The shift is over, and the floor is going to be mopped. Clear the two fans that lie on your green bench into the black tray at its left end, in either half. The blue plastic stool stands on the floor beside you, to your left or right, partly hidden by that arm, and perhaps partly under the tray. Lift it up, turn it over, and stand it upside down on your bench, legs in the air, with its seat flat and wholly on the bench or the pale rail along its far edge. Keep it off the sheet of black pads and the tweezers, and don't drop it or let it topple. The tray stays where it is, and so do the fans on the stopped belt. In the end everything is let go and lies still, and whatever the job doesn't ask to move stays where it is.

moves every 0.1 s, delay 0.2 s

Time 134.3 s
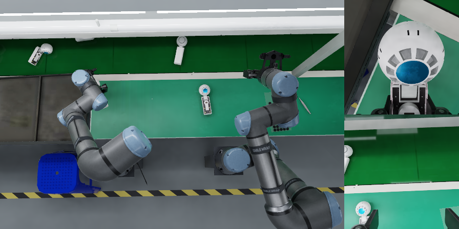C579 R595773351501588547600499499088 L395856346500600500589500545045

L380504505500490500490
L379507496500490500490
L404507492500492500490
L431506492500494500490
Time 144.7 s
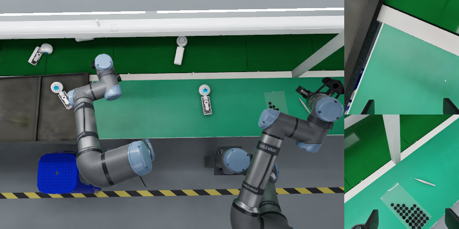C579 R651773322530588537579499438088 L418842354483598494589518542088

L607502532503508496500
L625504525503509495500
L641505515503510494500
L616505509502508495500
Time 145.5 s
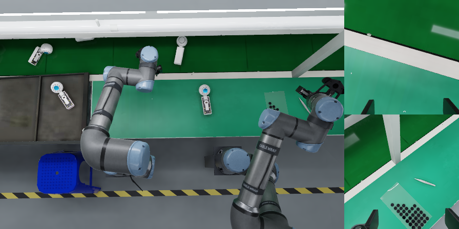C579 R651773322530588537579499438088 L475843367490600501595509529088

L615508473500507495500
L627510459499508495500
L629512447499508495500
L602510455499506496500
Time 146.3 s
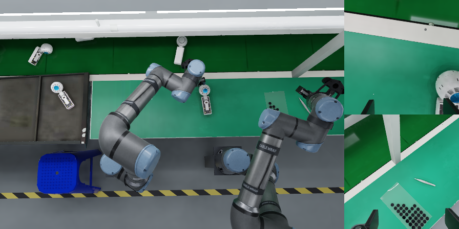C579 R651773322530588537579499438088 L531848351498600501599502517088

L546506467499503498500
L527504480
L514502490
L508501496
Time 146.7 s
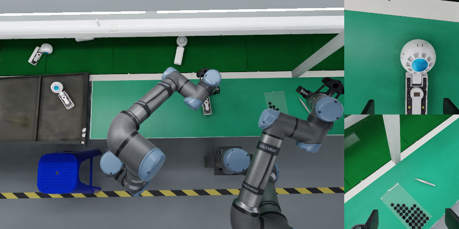C579 R651773322530588537579499438088 L546849341499600500599501513088

L504501498
L502501500
hold
hold
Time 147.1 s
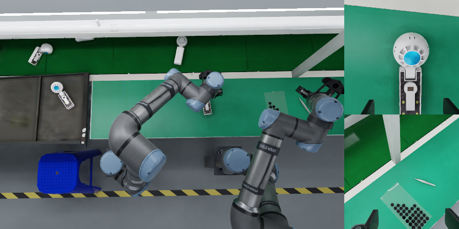C579 R651773322530588537579499438088 L548850340500600500599500513088

hold
L501506500
L501512500
L502517500
L502522499
L503524498
L503525498
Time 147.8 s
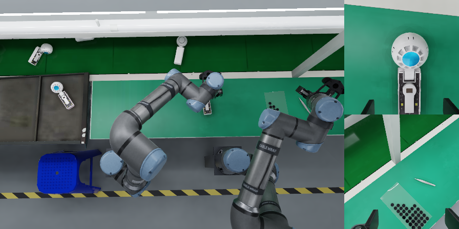C579 R651773322530588537579499438088 L549852340500600500599500513088

L503523498
L502524498500501500491
L501524498500501500491
L500524499500501500491
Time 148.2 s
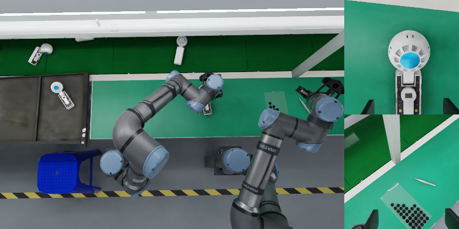C579 R651773322530588537579499438088 L550858340500600500599500513088

L500525499
L499525499
L499525499
L499525499
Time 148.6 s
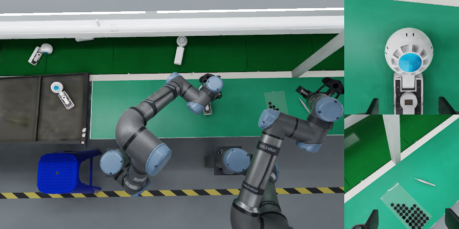C579 R651773322530588537579499438088 L550864340500600500599500512079

L499525499
L499519499499500501460
L499513499499500501460
L499507499499500501460
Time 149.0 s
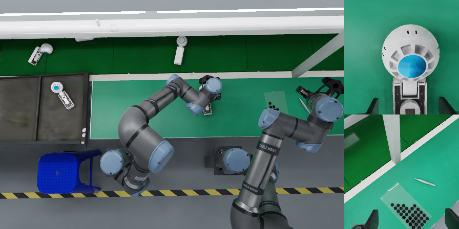C579 R651773322530588537579499438088 L550870340500600500599500512079

L500504499
L500501500500500500460
L500500500500500500460
L500500500500500500460
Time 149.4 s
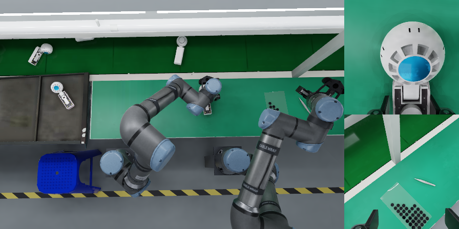C579 R651773322530588537579499438088 L550871339500600500599500512045

L500500500500500500460
L500500500500500500460
hold
hold
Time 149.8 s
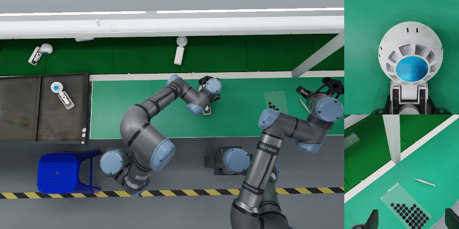C579 R651773322530588537579499438088 L550871339500600500599500512045

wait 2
L500494500
L500488500
L500482500
L500477500
L500475500
L500474500
L500473500
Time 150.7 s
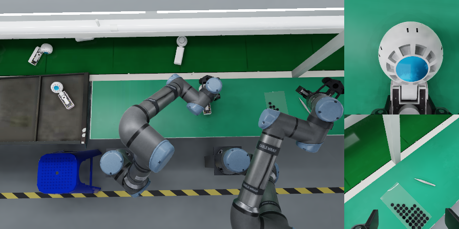C579 R651773322530588537579499438088 L550868339500600499599500512045

L500473500
L500478500
L500484501
L500489501
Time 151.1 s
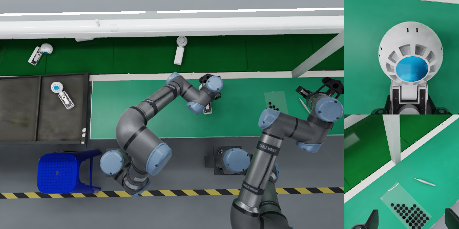C579 R651773322530588537579499438088 L550862339500600499599500512045

L500493501
L500495500
L500497500
L500497500
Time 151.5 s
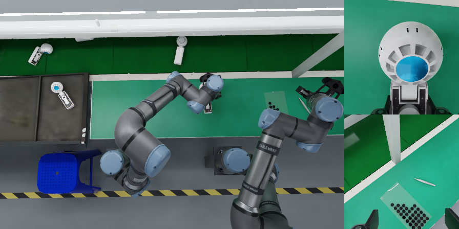C579 R651773322530588537579499438088 L550860339500600499599500512045

L500498500
L500498500
L500498501
L500498501
L500498501
L500498500
L500498500
L500498500
L500498500
L496497504
L484494513501499500490
L465490528501498500490
L440485543501496500490
L413480556501494500490
L386476564501492501490
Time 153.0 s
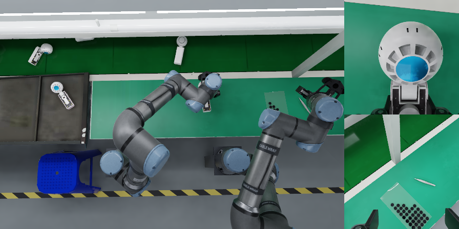C579 R651773322530588537579499438088 L545858343500600500599500513045

L405481551501494501490
L387479550501493501490
L370478546502492501490
L392482535501493501490
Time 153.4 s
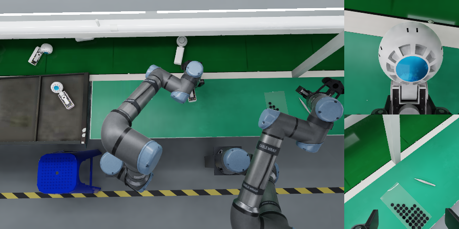C579 R651773322530588537579499438088 L521852357500600501598500519045

L372481531501492502490
L357480521501491502490
L383485514501493502490
L368484504501492502490
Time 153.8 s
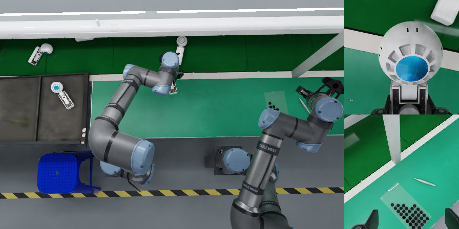C579 R651773322530588537579499438088 L491847366499600502597501525045

L359486491501491502490
L387489489500492502490
L378490478500491502490
L377492467500491502490
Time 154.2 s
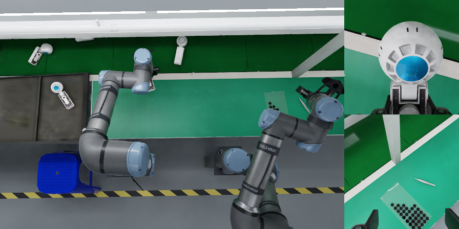C579 R651773322530588537579499438088 L459843366497600503595502532045

L403495470500493502490
L401496461500492502490
L405498453499492502490
L406499447499491503490
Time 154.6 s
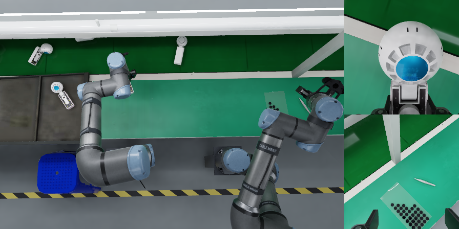C579 R651773322530588537579499438088 L432841359495600503592503538045

L412501443499492503490
L425502445499492502490
L441503452499494502490
L459503464499495501490
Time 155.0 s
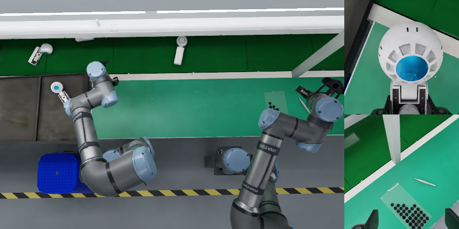C579 R651773322530588537579499438088 L410841347493600502589505544045

L475503476499497501490
L486503486
L493502492
L497502496
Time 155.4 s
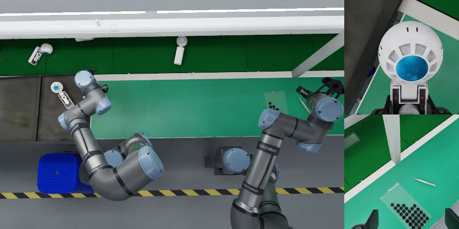C579 R651773322530588537579499438088 L401841338492600501588507548045

L498501497
L499501498
hold
hold
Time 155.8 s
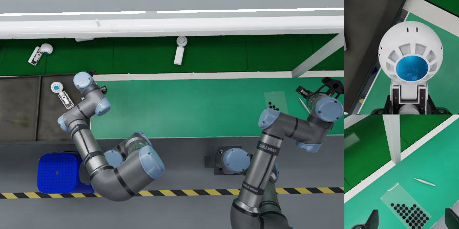C579 R651773322530588537579499438088 L400841337492600501587507548045

hold
L493503499
L473506498499498499490
L444512494499496498490
L412520486498494496490
L384526474499493495490
L403522475499494496490
L392526461500493496490
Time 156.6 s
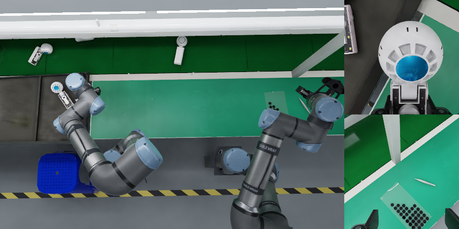C579 R651773322530588537579499438088 L386845335494600499586506551045

L389529448501493496490
L412523455501494497490
L412525446501494497490
L422524444501495497490
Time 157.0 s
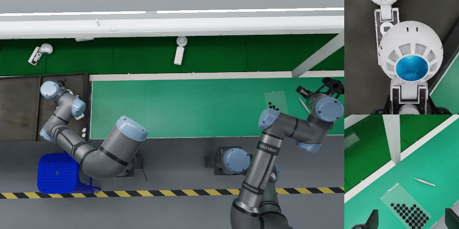C579 R651773322530588537579499438088 L360851325497600499583503556045

L436520450501495498490
L455515463501497498490
L472509477
L485505488
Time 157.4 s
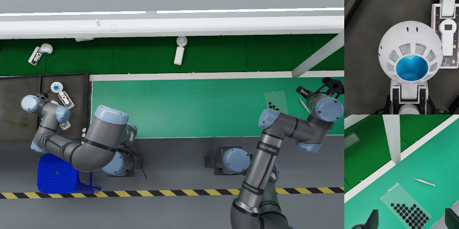C579 R651773322530588537579499438088 L343856312500600499581501559045

L492502495
L496501499
L498500500
hold
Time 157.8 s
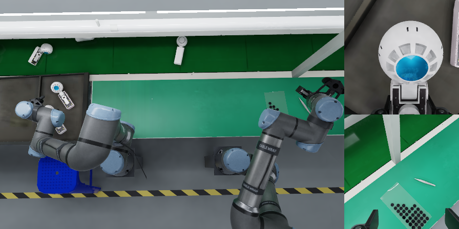C579 R651773322530588537579499438088 L340858309500600500580500560045

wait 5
L499506501
L499512501
L500518500
L501522500
L501524500
L502525500
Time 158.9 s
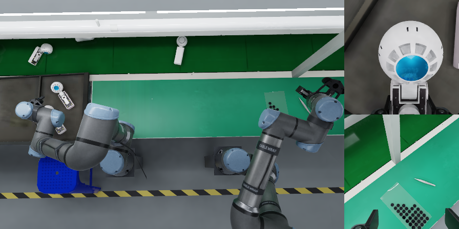C579 R651773322530588537579499438088 L339860309500600500580500560045

L502526500
L502526499
L502521499
L502514499500500500524
